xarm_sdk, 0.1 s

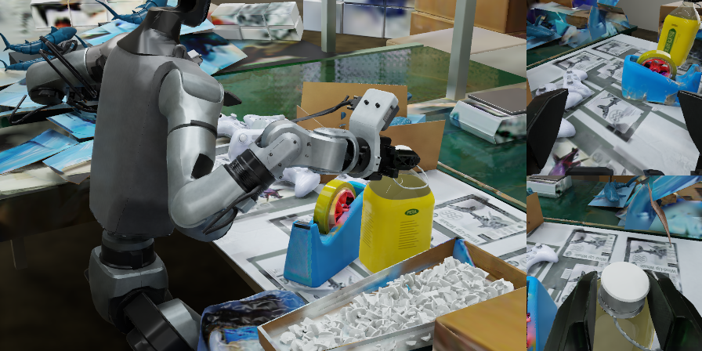R 263 -291 236, 93 25 -28, 26 -97 0, 33. L 160 125 204, 64 -76 -10, -77 -64 0, 82. Camera -353 -1110 642, 40 83 -40, 90 -43 0
right.set_servo_cartesian([263.1, -290.7, 236.4, 179.8, -73.5, 15.1])
right.set_gripper_position(342)
left.set_servo_cartesian([159.7, 124.6, 203.8, 179.3, -84.1, -49.3])
left.set_gripper_position(850)

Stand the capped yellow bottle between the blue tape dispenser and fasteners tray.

right.set_servo_cartesian([261.9, -285.7, 218.7, 176.3, -72.3, 19.7])
right.set_gripper_position(237)
left.set_servo_cartesian([159.7, 124.7, 203.8, 179.3, -84.1, -49.2])
